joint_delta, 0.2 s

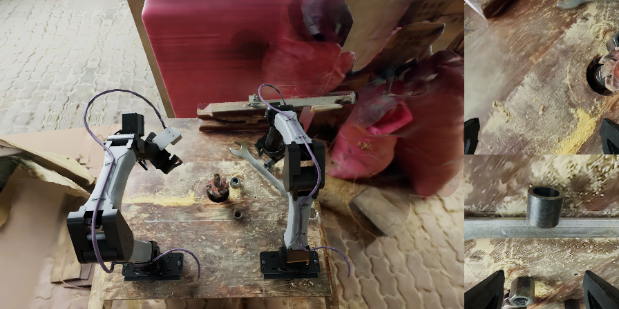R joints 5 123 99 -74 -8 51, 374 -178 91, -16 13 -98, -74 -68 3, 58. L joints 3 85 70 -53 26 45, 337 174 203, 36 -42 -83, -74 -67 2, 90. Camera -101 -26 977, 49 -1 -87, -2 -100 1

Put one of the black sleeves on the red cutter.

R469535523495457492504
